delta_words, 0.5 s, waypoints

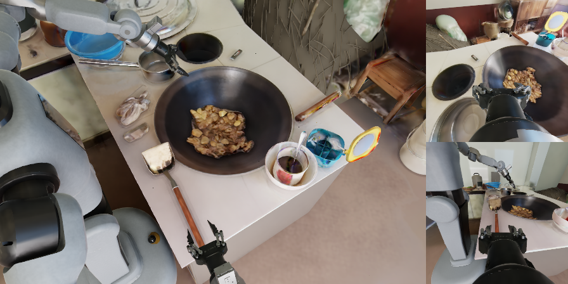R -42 850 262, -37 43 82, 91 0 41, 62. L -104 820 920, 66 74 10, 14 0 -99, 101. Camera 936, 0 83 55, 100 0 0

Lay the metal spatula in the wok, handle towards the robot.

R left 27 down 12 away 43 ccw 1 close 6 L up 1 near 1 tipaway 0 open 1
